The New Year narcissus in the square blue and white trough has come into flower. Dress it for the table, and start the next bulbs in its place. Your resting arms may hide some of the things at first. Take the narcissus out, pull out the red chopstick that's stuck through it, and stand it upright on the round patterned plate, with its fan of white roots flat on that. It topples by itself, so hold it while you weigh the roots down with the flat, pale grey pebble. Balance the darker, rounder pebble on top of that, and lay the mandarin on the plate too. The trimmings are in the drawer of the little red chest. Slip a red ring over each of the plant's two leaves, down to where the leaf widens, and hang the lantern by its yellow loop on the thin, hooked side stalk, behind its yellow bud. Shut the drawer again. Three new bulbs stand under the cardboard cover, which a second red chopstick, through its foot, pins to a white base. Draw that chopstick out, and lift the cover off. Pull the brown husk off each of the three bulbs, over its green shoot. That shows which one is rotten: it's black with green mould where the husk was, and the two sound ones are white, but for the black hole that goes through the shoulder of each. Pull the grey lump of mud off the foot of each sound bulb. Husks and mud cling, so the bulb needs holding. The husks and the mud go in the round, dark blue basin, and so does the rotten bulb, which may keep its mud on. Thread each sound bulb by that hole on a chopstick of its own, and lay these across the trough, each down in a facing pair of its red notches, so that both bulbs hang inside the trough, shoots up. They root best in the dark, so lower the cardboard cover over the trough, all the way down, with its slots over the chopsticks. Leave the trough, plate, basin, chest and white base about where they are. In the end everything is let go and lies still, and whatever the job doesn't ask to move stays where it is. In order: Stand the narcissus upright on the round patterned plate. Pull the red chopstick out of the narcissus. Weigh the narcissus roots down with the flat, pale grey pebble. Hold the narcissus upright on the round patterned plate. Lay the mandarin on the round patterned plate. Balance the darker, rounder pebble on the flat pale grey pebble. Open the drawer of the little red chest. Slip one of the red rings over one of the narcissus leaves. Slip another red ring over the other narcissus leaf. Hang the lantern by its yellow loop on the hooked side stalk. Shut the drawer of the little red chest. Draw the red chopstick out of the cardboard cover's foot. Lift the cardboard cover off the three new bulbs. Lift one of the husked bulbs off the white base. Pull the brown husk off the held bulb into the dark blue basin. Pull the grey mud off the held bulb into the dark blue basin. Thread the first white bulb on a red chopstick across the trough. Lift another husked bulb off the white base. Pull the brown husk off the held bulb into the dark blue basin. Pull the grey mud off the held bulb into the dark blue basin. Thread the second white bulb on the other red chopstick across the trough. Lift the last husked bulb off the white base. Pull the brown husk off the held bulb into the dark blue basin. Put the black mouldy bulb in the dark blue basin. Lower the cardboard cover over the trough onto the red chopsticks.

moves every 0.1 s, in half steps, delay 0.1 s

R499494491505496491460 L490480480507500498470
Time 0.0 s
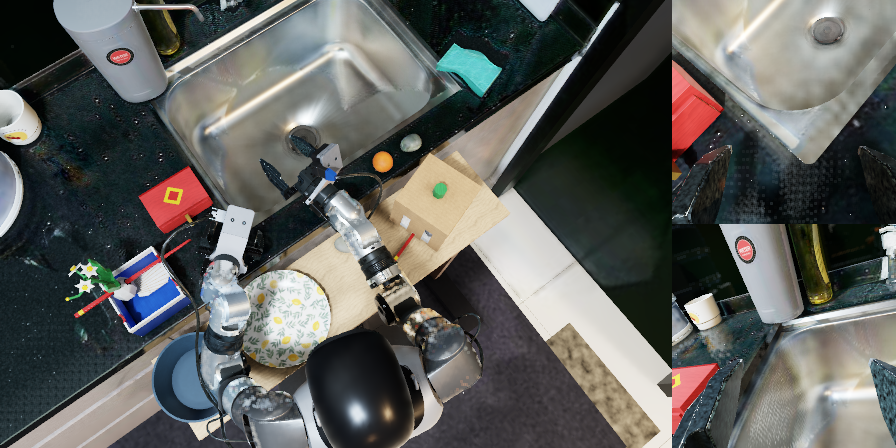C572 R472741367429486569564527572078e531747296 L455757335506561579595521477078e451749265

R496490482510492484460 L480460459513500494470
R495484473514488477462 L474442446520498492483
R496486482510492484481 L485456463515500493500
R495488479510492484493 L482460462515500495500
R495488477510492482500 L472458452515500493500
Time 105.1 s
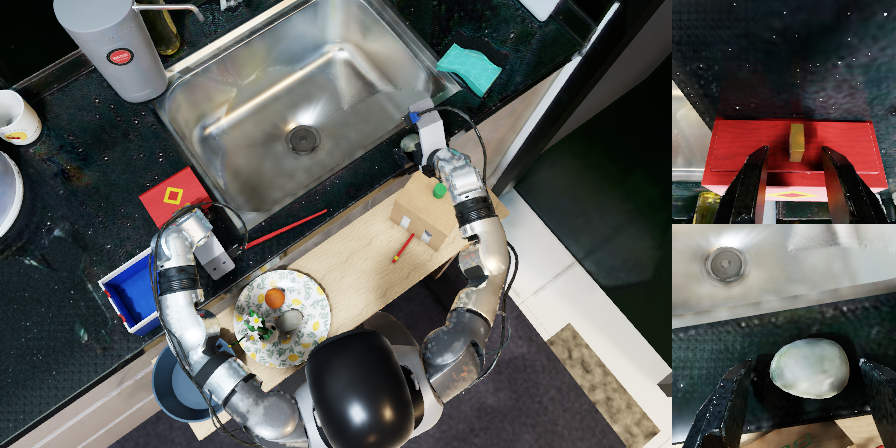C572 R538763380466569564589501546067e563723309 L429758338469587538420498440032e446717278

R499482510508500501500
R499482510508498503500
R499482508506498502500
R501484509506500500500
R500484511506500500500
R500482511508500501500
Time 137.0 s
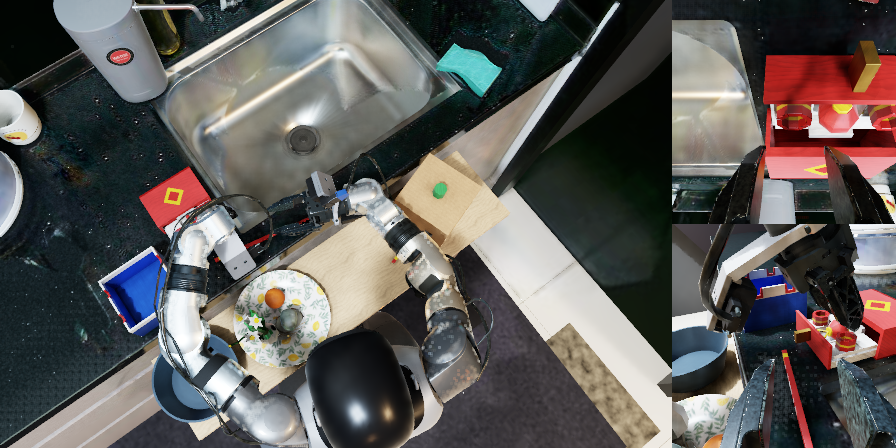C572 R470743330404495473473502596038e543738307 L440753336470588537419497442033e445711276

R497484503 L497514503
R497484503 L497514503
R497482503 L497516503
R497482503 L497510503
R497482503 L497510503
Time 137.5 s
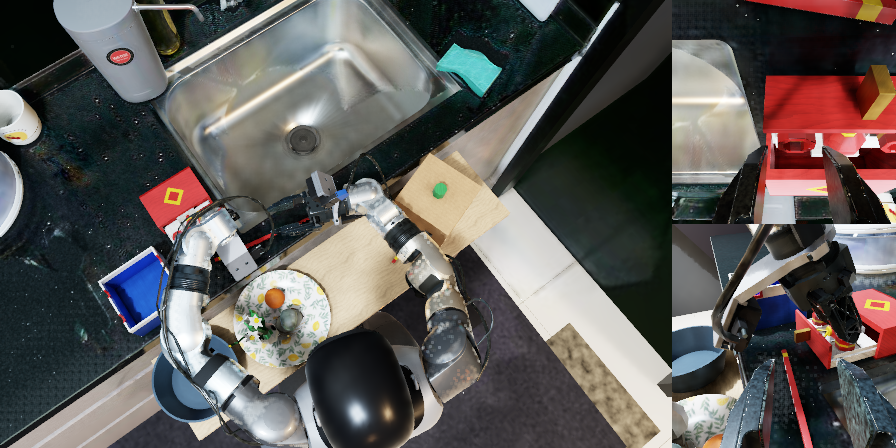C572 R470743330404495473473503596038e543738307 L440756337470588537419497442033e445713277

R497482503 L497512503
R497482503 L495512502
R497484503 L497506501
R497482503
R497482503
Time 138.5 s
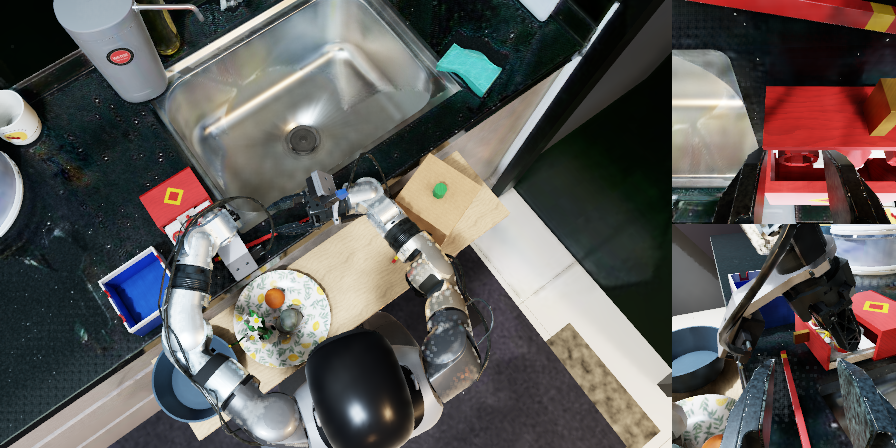C572 R470742330404495473473502596038e543737307 L440758337470588537419497442033e445714277

R497490501
R497490501
R497488501
R497488501
R497488501
R497488501
R497488501
R497490501
R497488501
R497492501
R497492501
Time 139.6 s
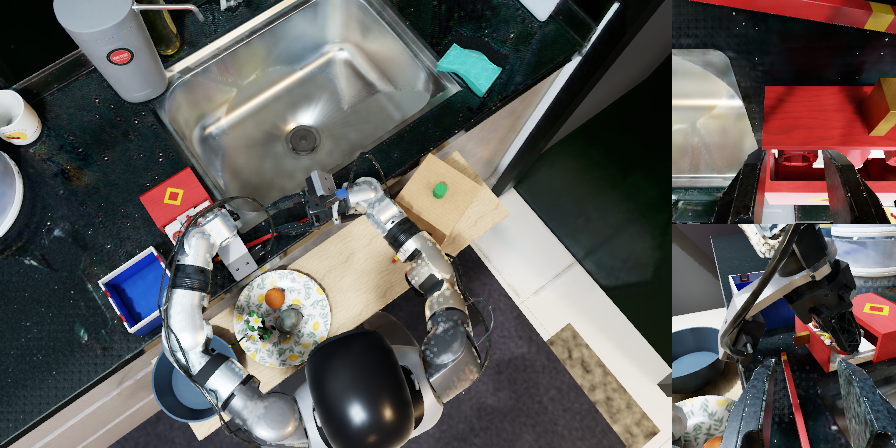C572 R469742330404495473473501596038e543737307 L440758337470588537419497442033e445714277

R497492501
R497492501
R499494502
R499494502
R499494502
R499496502
R500496500 L500500500500500500467
R499496502 L500500500500500500467
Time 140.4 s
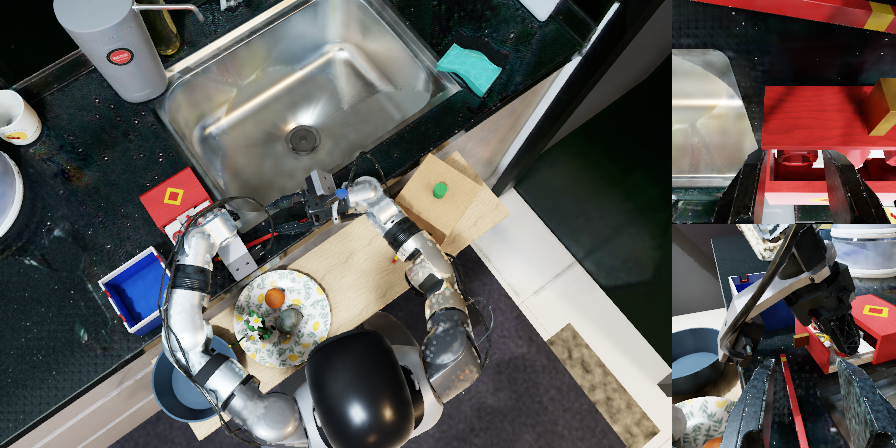C572 R469742331404495473473501596038e543737307 L440758337470588537419497442023e445714277

R500496500 L500500500500500500478
R500496500 L500500500500500500478
R498496499 L500500500500500500478
R498496499
R500496500
R498496499
R498496499
R500496500
R498496499
R498496499
R500496500
R498496499
R498496499
R500496500
R500496500
R498496499
R498496499
R500496500
R498496499
R498496499
R500496500
R500496500
R498496499
R498496499
R500496500
R498496499
R498496499
R500496500
R498496499 L501476496
R498496499 L505450491
R500496500 L533438484500512500490
R498496499 L560440481501526496490
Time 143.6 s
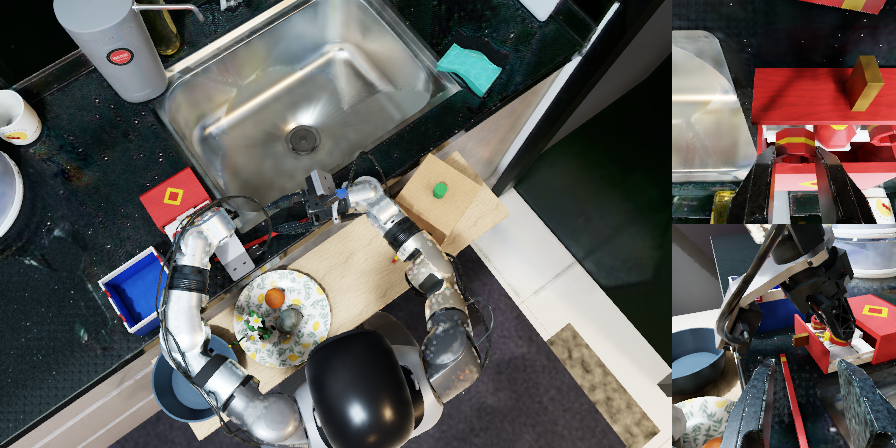C572 R469742331404495473473501596038e543737307 L440752336468587537419495442022e444712276

R498496499 L572450476501534496490
R500496500 L571458480501534496490
R500496500 L563466484501530498490
R498496499 L542478489501518498490
R498496499 L533480490501514496490
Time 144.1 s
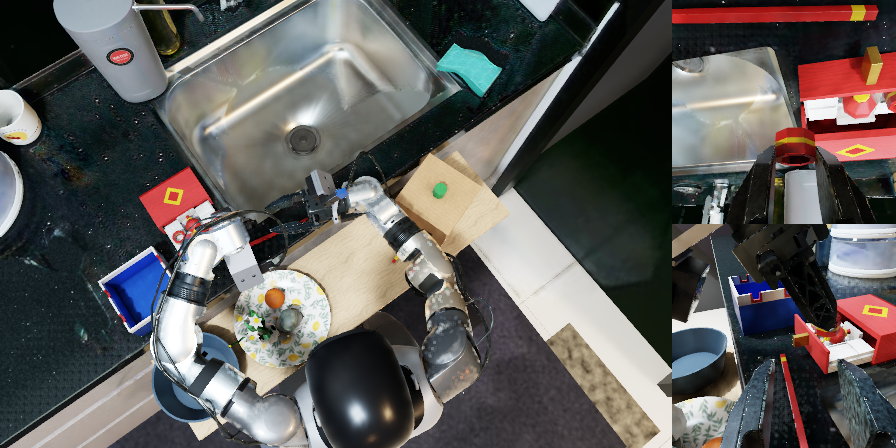C572 R469742331404495473473501596038e543737307 L451744332477587542408495460022e443707273

R500496500 L530480492501514496490e502478494
R500496500 L530478492501514496490e502474494
R498496499 L527490490499512497490
R500496500 L524498492497510497490
R500496500 L521492495499508497490
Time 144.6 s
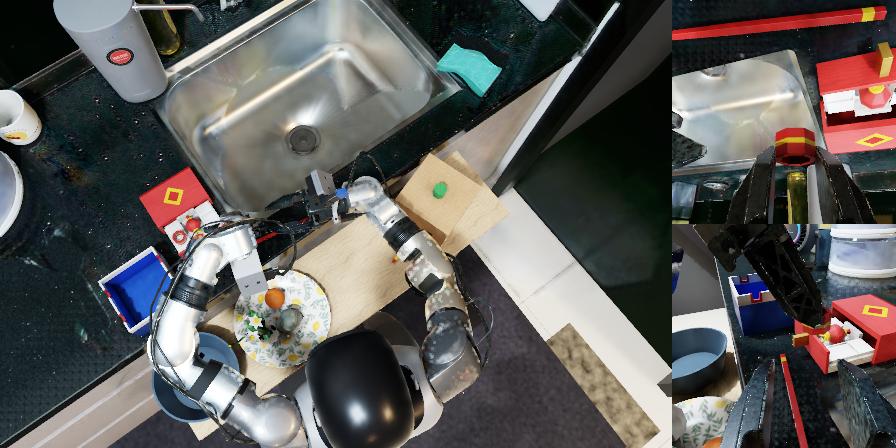C572 R469742331404495473473501596038e543737307 L456741330481587544406496467022e443704272

R498496499 L521490495499508497490
R498496499 L521490495499510497490
R498496499 L519490494499508497490
R498496499 L514492496501506498490
R498496499 L511496500e503488497
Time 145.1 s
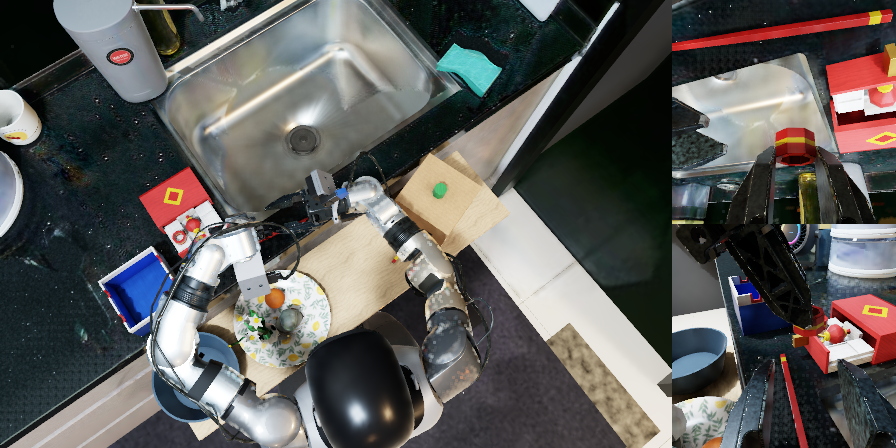C572 R470742331404495473473501596038e543737307 L458740329483588545404496472022e443703272

R498496499 L508496501e503488497
R500496500 L504498499
R500496500 L505502498
R498496499 L506498500
L506498500
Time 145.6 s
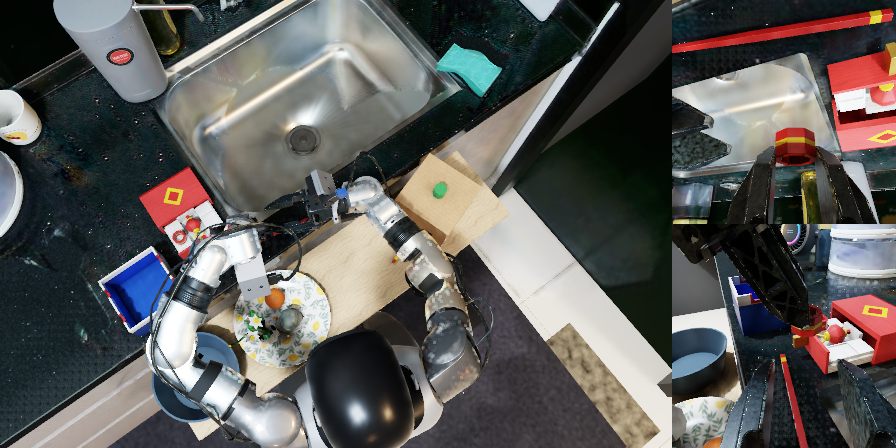C572 R469741331404495473473501596038e543737307 L459740329483588545404496472022e443702271

L506498502
L506496500
L504498501
L504498499
L504498501
L504498501
L506498500
L506498500
L506498500
L506498500
L506498500
L506498500
L506498502
L506498502
L504498501
L503498499
L503498499
L504498499
L504498501
L504496501
R482498498499498502500 L504498501
R468498495499498504500
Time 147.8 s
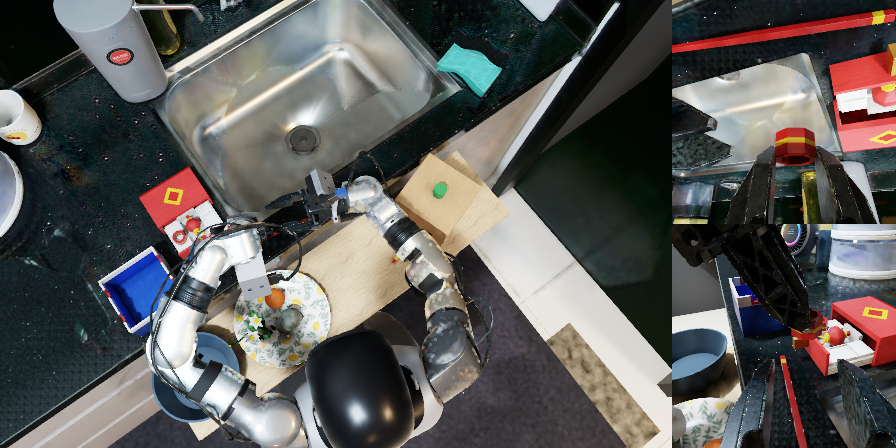C572 R468740330404494472472500596038e541737307 L459740329483588545404496472022e443702271

R468502500 L504498499
R478508501
R479508499
R480508497
R484506498
